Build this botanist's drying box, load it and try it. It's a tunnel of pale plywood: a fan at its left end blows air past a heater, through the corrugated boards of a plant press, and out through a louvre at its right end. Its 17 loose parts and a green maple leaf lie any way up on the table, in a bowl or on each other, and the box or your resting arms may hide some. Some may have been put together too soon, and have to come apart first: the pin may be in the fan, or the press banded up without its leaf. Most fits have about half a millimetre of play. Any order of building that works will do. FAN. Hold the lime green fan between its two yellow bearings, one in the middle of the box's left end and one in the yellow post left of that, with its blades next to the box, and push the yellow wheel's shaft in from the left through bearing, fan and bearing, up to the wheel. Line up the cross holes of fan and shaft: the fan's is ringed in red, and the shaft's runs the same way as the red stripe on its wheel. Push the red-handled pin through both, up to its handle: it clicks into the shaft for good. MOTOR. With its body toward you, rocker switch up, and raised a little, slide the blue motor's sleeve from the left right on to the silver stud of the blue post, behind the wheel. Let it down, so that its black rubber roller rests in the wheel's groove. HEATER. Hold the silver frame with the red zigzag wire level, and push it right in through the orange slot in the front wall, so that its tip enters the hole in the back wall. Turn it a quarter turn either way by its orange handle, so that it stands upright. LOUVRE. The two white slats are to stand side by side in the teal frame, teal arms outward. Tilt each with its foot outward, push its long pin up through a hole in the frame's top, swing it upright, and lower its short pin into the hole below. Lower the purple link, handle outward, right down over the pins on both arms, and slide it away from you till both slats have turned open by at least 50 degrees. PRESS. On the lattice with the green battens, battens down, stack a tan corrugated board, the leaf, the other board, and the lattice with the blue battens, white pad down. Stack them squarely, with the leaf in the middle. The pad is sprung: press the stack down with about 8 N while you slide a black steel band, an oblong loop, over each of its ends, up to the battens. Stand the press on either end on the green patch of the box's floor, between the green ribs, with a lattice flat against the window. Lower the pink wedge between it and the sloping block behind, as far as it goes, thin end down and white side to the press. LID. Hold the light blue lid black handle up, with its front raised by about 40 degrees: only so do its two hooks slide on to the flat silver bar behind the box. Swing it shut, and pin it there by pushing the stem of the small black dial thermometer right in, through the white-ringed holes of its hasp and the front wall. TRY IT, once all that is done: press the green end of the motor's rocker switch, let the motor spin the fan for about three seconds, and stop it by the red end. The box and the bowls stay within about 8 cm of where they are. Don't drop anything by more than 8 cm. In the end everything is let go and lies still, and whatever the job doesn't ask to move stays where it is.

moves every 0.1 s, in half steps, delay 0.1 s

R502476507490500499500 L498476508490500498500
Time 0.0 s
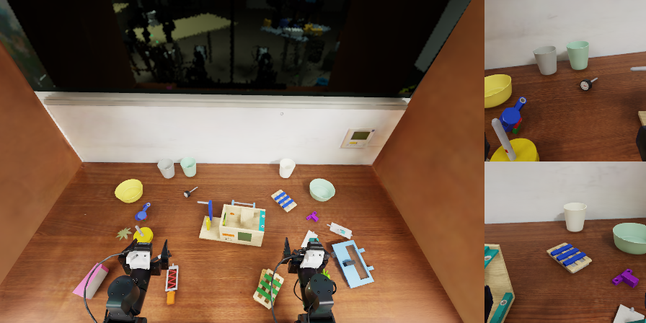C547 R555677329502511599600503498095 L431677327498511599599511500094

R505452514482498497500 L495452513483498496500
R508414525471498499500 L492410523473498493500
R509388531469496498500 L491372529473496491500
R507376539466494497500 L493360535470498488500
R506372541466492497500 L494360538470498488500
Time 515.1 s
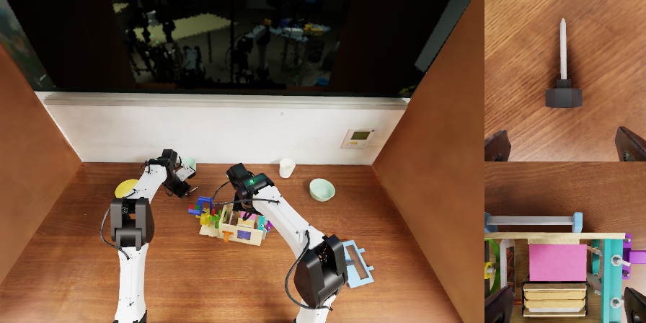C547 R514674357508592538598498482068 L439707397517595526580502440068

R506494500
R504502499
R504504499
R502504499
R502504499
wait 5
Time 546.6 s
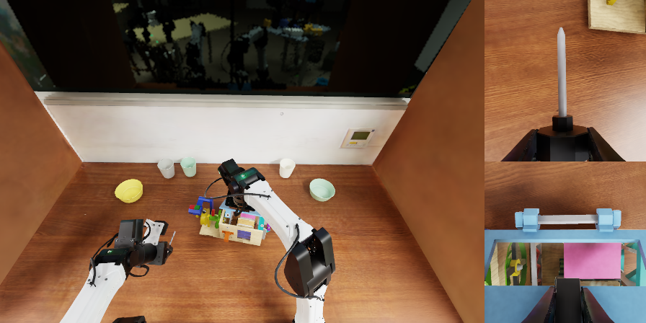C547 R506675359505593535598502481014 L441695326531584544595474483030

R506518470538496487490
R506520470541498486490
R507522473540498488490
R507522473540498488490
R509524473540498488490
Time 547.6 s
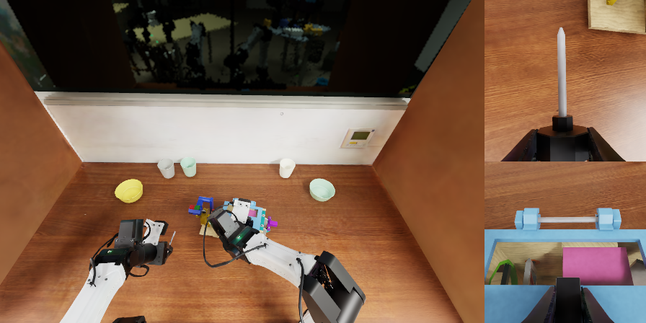C547 R505684354514557581598502482014 L441695326531584544595474483030

R510518484513498491490
R512514485506498491490
R507510489502498492490
R503504495
R499502498501500496490
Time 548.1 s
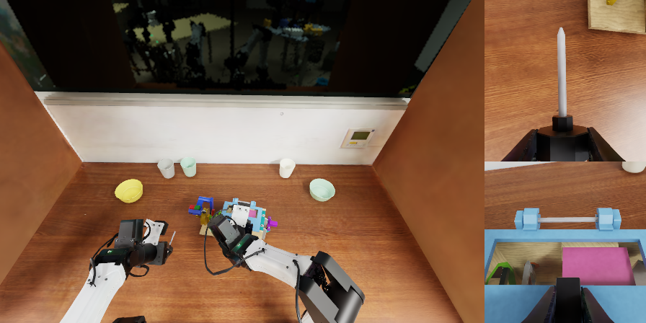C547 R505685354515552584598501482014 L441695326531584544595474483030

hold
hold
hold
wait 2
R500500498500498498530
R500500498500498498530
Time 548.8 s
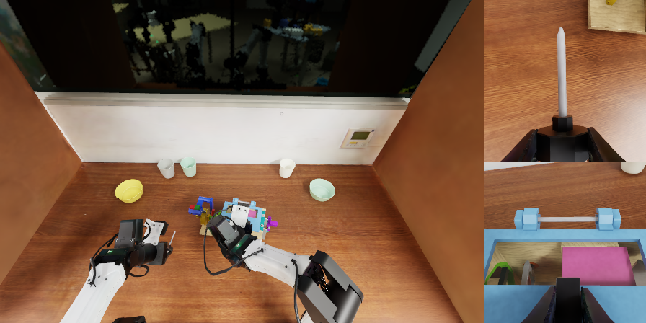C547 R505685354516551584598500481018 L441695326531584544595474483030

R497498497498496500520
R485498492498492501500
R483498494498492501500
R485496494499492504500
R486496497499492504500
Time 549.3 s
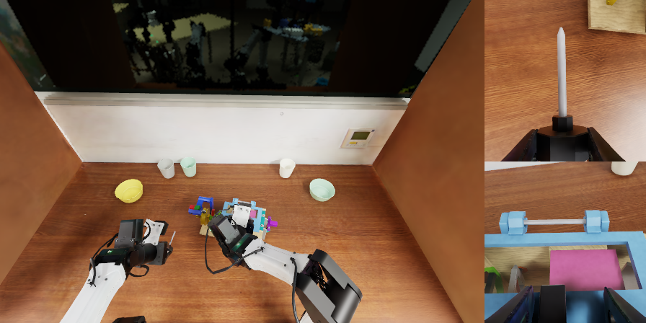C547 R507686354519551584598498478043 L441695326531584544595474483030

R489496495499494504500
R491494496
R493494496
R494494499
R498496500
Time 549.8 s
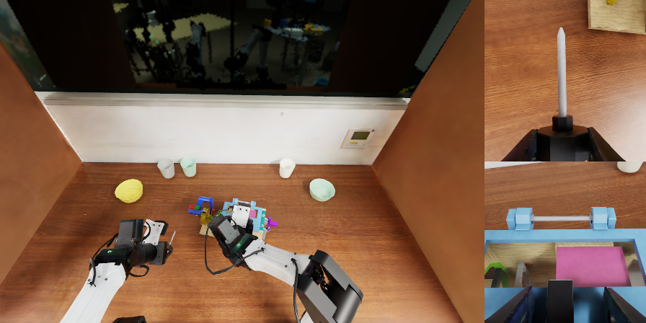C547 R506686354517552584598500481043 L441695326531584544595474483030

hold
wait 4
R494476490503500503500 L528502497501502502500
R488450481506500508500 L553502495
R495444472502500509500 L573506488
R503444474499500510500 L575514482497492503500
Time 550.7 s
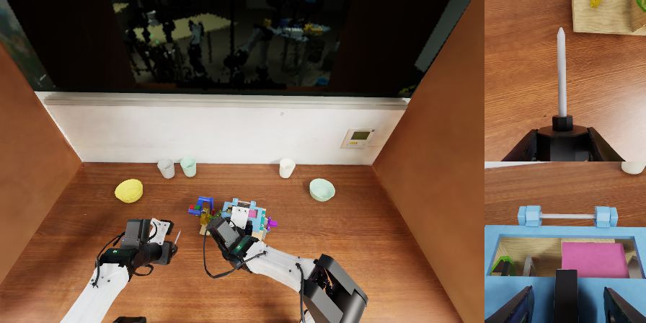C547 R505682349514553584599499484043 L450694326534583545594475476030

R504446478497500512500 L569518481493486502500
R517444484493498511500 L566514486495484503500
R532444488491498510500 L565514488495482503500
R546444491489496510500 L567514490495482505500
R537454499492498508500 L546508497497482503500
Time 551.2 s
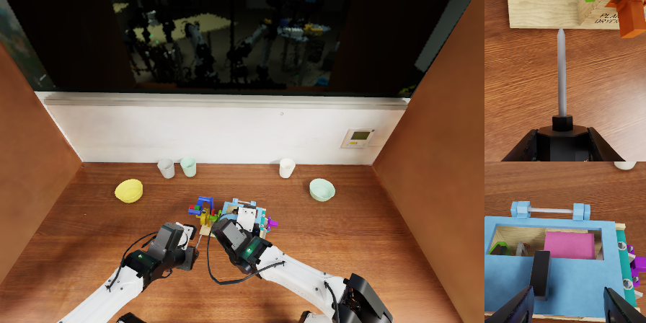C547 R511675343512558581599499486043 L467695322535584542593474474030

R544464497488494505500 L547496508501482502500
R554476489484492504500 L561484513506484500500
R570476483483492504500 L577482514506486500500
R551482486487492503500 L557484512506486500500
R550498482484490500500 L544486513506484500500
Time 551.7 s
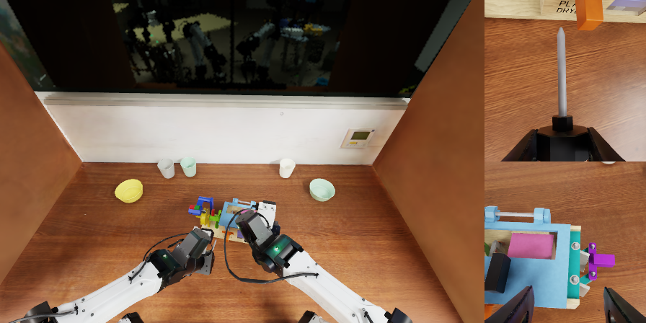C547 R525667340508564576599502488043 L481697320532586540594475477030

R560512476478488496500 L542484515508486500500
R573514471478488496500 L548484512508488500500
R553512477482488497500 L538484514506490500500
R551504480484486498500 L520484520507490498500
R556498481484486500500 L508484525505492497500
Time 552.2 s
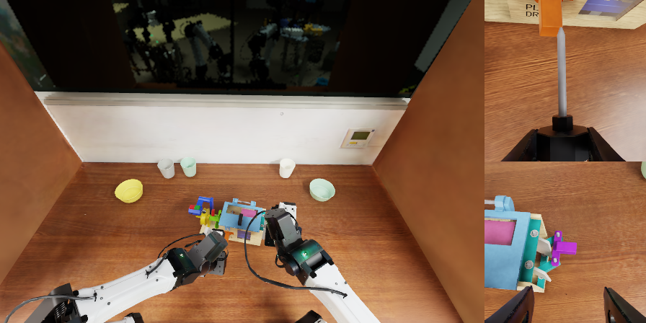C547 R537667335507570571600500490043 L488697320531586541595475480030

R569486481485486502500 L504484526505494497500
R542484488489484503500 L505486522505494497500
R529496491487480503500 L504488517505496497500
R528506495483480504500 L505488514
R533512492481484503500 L505490514
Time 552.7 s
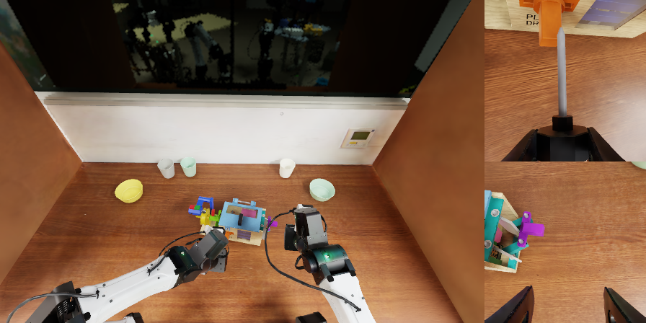C547 R551668331505578563600499494043 L489696321531585542595475481030

R525508498484484504500 L505490512
R518502501486484505500 L505490512
R511498505491488504500 L504490509
R507494504495488503500 L500494506
R508494502495492503500 L499498504
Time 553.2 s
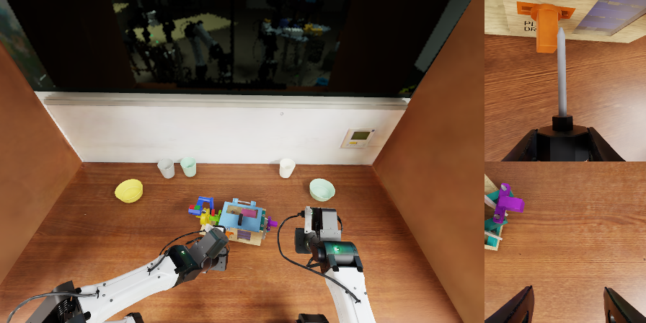C547 R557672329502584554600498499043 L490695322532584543595474481030

R512496501495494503500 L499498504
R512496503495494503500
R512496503495494503500
R512498501495494505500
R507494504497494503500
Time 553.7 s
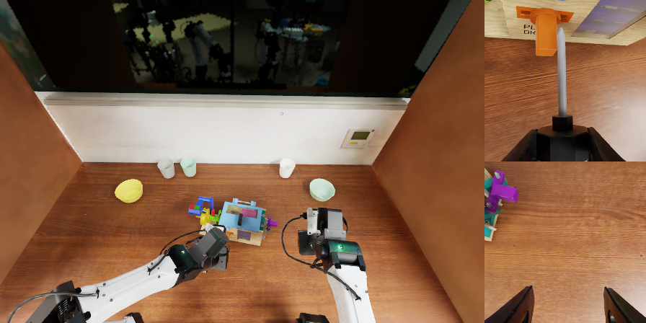C547 R560674327501586551600498502043 L490695323532584544595474481030

R503490505497496503500
R500490506
R500488508
R502486509
R502486509
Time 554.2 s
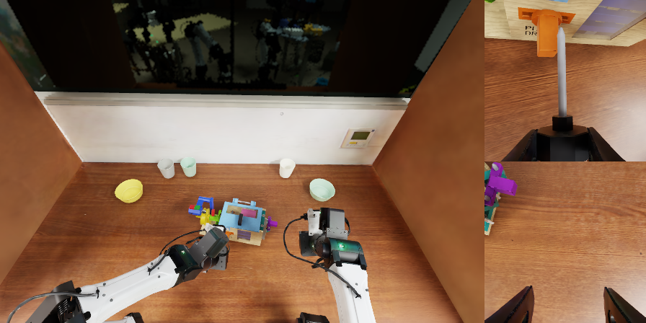C547 R560674327500587549600498504043 L490695323531584544595474482030

R500490506
R499496504
hold
hold
hold
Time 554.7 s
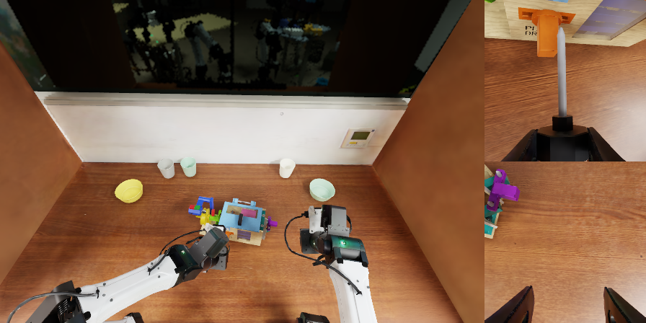C547 R560673328498587549600500504043 L490695323531584544595474482030

hold
L500500506
L503500513
L504500517
L504498516
L505498512
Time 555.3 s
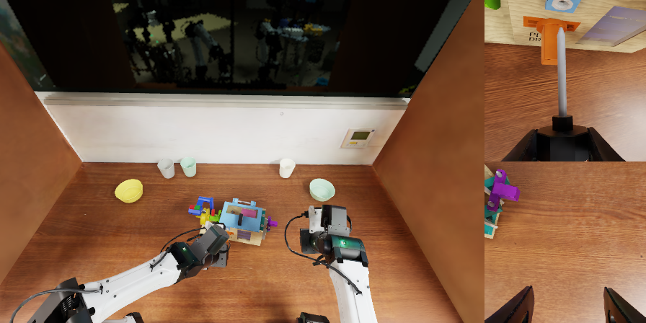C547 R560673328498587549600500504043 L489695326530584544595475484030

L507498512
L507498512499506498500
L508498510499506498500
L509500506499508498500
L510502502498508500500
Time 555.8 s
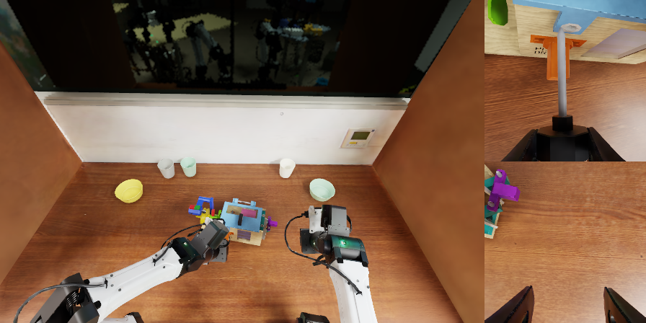C547 R560673328498587549600500504043 L489695329529584545596475485030

L508500502499508498500
L508496502500506498500
L508496502
L506496501
L506496501
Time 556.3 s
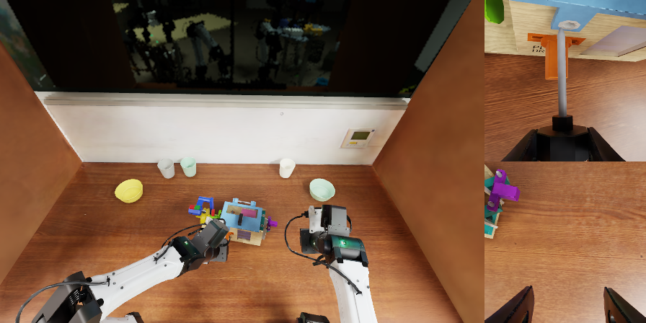C547 R560673328498587549600500504043 L489695329530585543595475484030

L506496501
L506496501
L506496501
L504496501
L503496503
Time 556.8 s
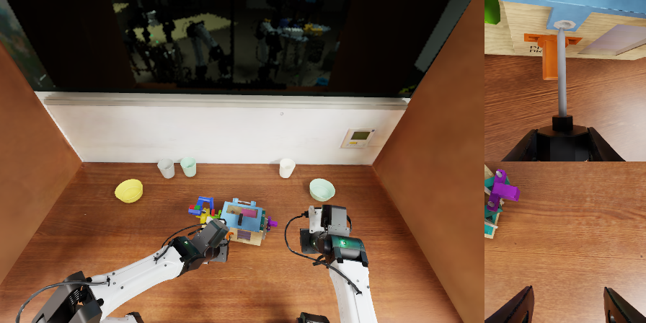C547 R560673328498587549600500504043 L490695329531585543595475482030

L501496502
L501498502
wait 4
L493502486
L486506467500500502500
L485506469
L480510464
L478522455494498507500
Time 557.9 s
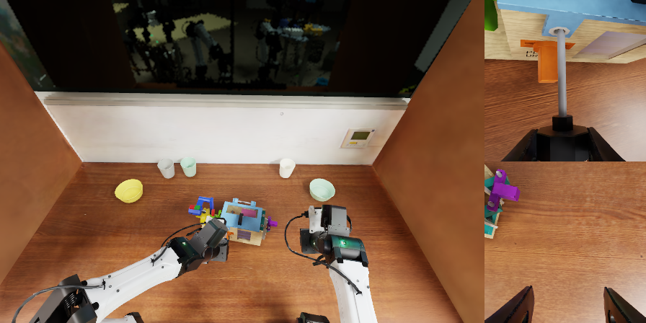C547 R560673328498587549600500504043 L490693329533583545594473481030

L484522467494498507500
L486518482494496507500
L485520492494496507500
L489518495494496507500
L491516494494498507500
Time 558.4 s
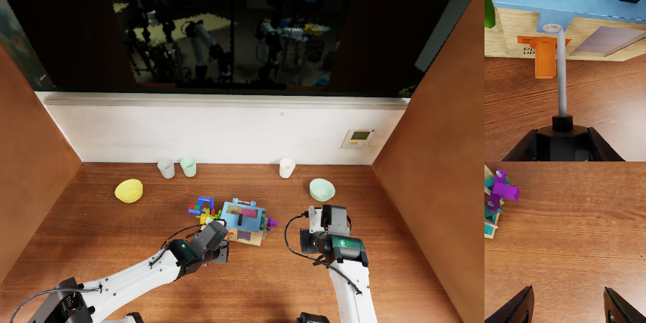C547 R560673328498587549600500504043 L491693328533583545594473481030

L494514499495498505500
L494514500495498503500
L493516502495500503500
L493514504
L492512506
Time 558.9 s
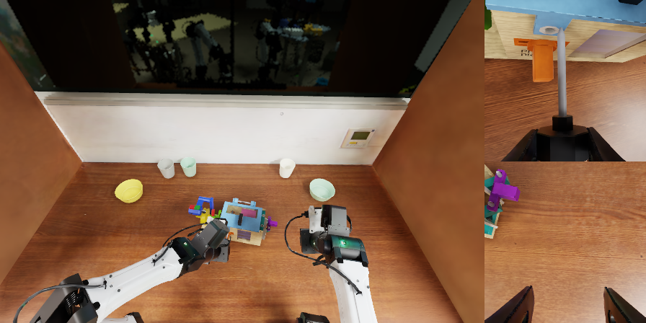C547 R560673328498587549600500504043 L491694328534584544594472481030

L490510506
L490506506
L490506506499496504500
L490506506501496504500
L490504506501496504500
L488504505501496504500
L490504506501496504500
L490504506501496504500
L482508489500496506500
L474514473500494508500
L474514473500494508500
L469514467500494508500
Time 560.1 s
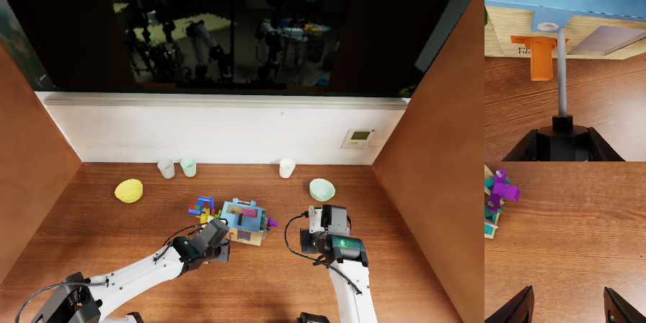C547 R560673328498587549600500504043 L491694328534584543594472480030

L469520459496496507500
L477524469494496509500
L484524481494496509500
L488522491492498508500
L491522494492498506500
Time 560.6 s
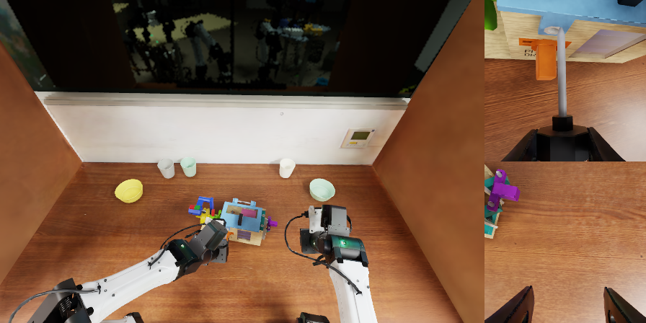C547 R560673328498587549600500504043 L490692328533582546594472481030

L492518492494498507500
L493516494495500505500
L494514499495500503500
L495514503495500503500
L495514503495500503500
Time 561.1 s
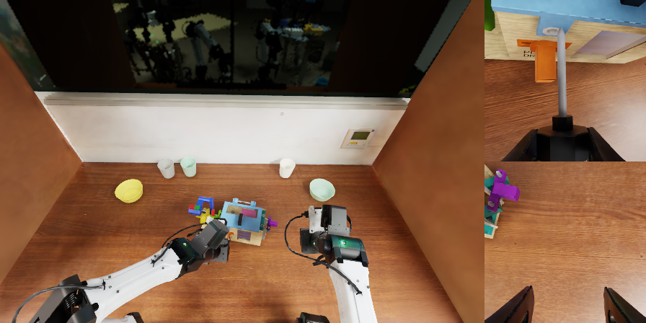C547 R560673328498587549600500504043 L491693328533583544594473481030

L495512505
L492508506
L490506506
L490504506
L490504506501496504500
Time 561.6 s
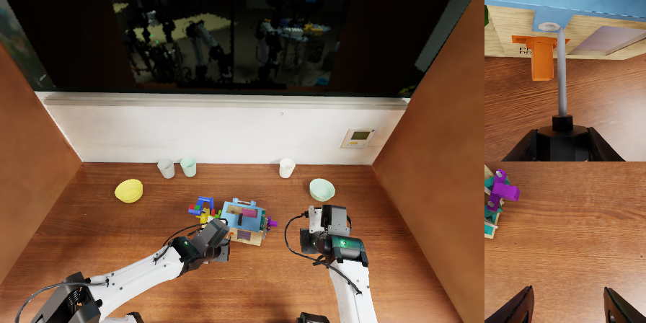C547 R560673328498587549600500504043 L491694328534584542594472481030

L490504506501496504500
L490504506501496504500
L490504506501496504500
L490504506501496504500
L482508489500496506500
L474512471498496508500
L474514473498496508500
L472514466498496508500
L469522459496496509500
L477522469496496509500
L482524481494496509500
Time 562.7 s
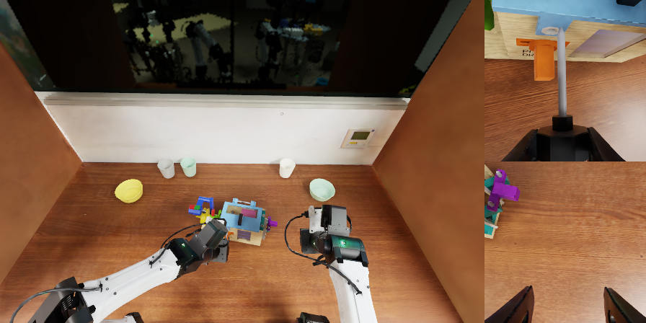C547 R560673328498587549600500504043 L491692328534583545594472481030

L486524490494496509500
L489522493492496506500
L489520493492498506500
L495514497495498505500
L494512499495500503500
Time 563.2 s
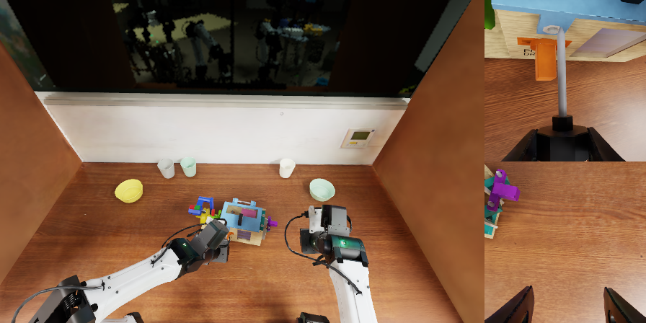C547 R560673328498587549600500504043 L491693328533583545594473481030

L496514501495500503500
L493514502
L492512506
L492510506
L490508506
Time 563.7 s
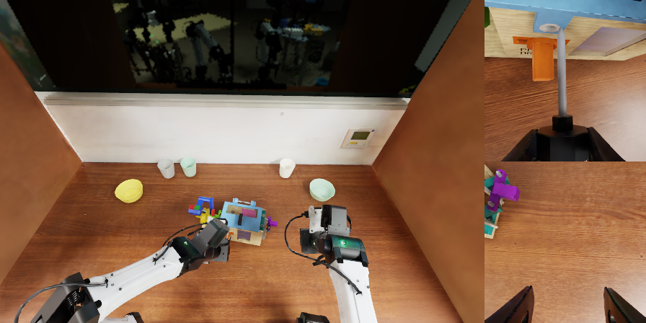C547 R560673328498587549600500504043 L491694328534584543594472481030

L490506506
L490504506501496504500
L490504506501496504500
L490504506501496504500
L490504506501496504500
L490504506501496504500
L481510485499496506500
L474514464498496508500
L472516464498496508500
L468518455498494508500
L469528445494496509500
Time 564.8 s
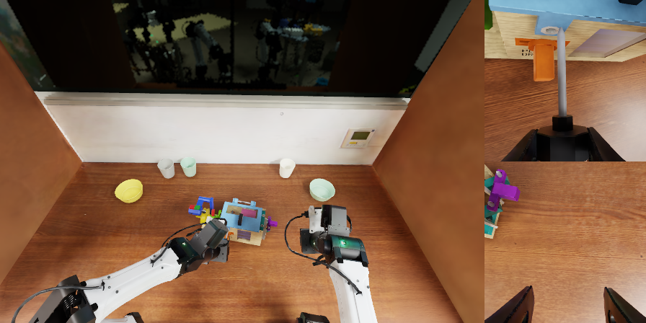C547 R560673328498587549600500504043 L491693328534583545594472481030

L477528459492496508500
L482524481492496508500
L485522492494496507500
L489520495494498507500
L491518496494498507500
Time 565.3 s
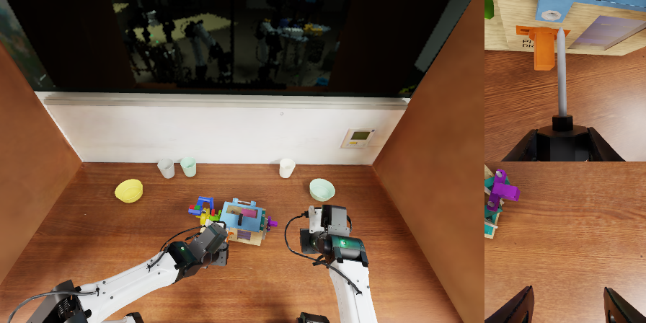C547 R560673328498587549600500504043 L490693325533583544594473481030

L494514500495498505500
L495512503495498505500
L495514503495500503500
L494514500495500503500
L491518496495502505500
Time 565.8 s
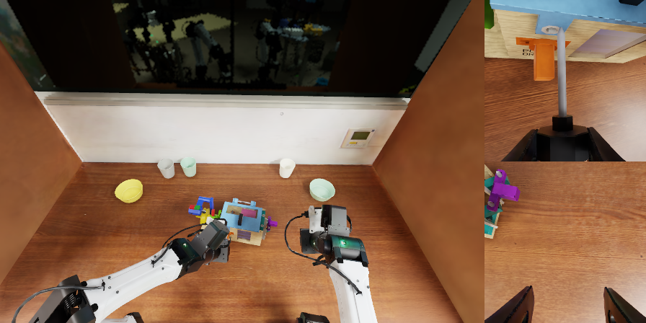C547 R560673328498587549600500504043 L491693328533583545594472482030

L492516492495502505500
L492514492495500505500
L492514492495500505500
L492512492495500505500
L492512492495500505500
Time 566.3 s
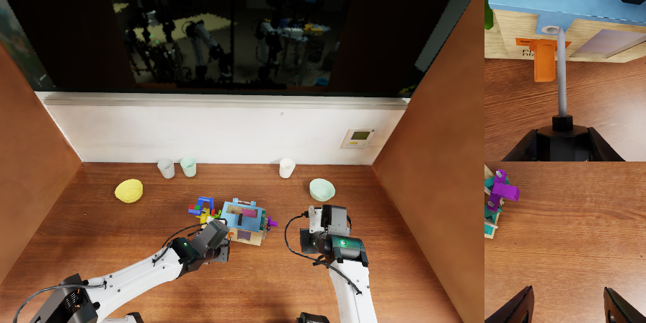C547 R560673328498587549600500504043 L491693328533583544594473481030

L492510492
L494510492
L495508495
L497506495
L497504495
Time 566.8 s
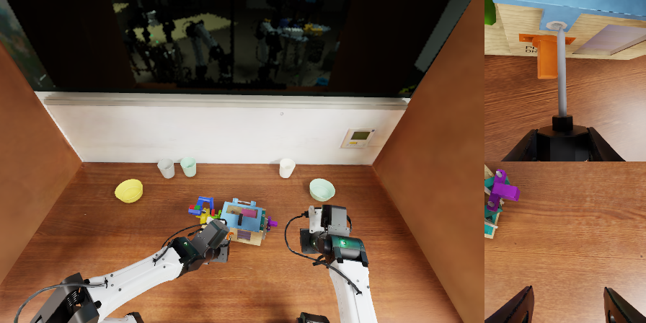C547 R560673328498587549600500504043 L490694328532584543595474482030

L499504498
L499504498
L499504498
L499504498
L499504498
L499504498
L499502498
L499502498
L499502498
L499504498
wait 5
L500502502
L502500507
L502500509
L503498513
L503494511
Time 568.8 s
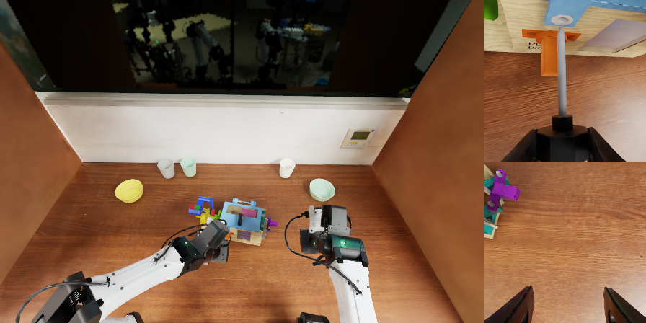C547 R560673328498587549600500504043 L490696328530585542595475483030

L505492512
L506490510
L508488510
L508488508
L508488508
L508488508
L508488508
L506488508
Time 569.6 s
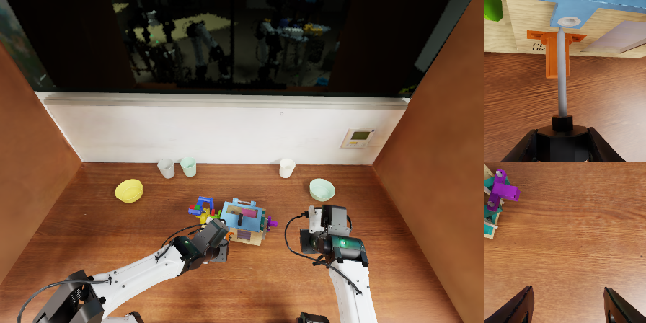C547 R560673328498587549600500504043 L489696329530586542595475483030

L504490507
L503492505
L503492505
L503494505
L502494507
L501494504
L501494504
L501494504
L501494504
L501494504
L501494504
L501496504
L501496504
L501494502
L500494498
L500492498
L500494500
L500494500
L500494500
L500494500
L500494498
L500494500
L500494500
L500494500
L500494500
L499496498504498499500
L500496494
L498498493
L496500493
L495500495
L495500495
L495500495
L495500495
L495500495
